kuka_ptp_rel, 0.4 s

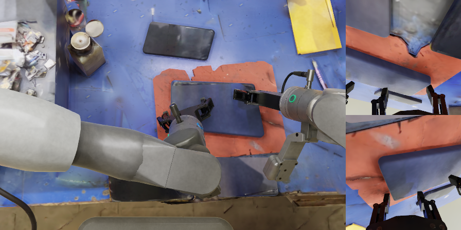R joints 33 58 -64 -100 -76 -27 28, 425 -190 30, 41 34 -85, -7 94 34, 50. L joints -72 4 117 -92 38 40 -63, 394 -60 30, 53 -4 -85, -30 93 -23, 70. Camera 143 -7 875, 27 -3 -96, -1 -100 3

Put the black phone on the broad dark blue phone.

R: PTP_REL {A1 1.12, A2 2.17, A3 1.47, A4 -4.23, A5 5.36, A6 -1.99, A7 4.41}
R: GRIP(42.5)
L: PTP_REL {A1 -3.54, A2 4.85, A3 -1.27, A4 -7.68, A5 -0.92, A6 -0.70, A7 -1.14}
L: GRIP(42.4)
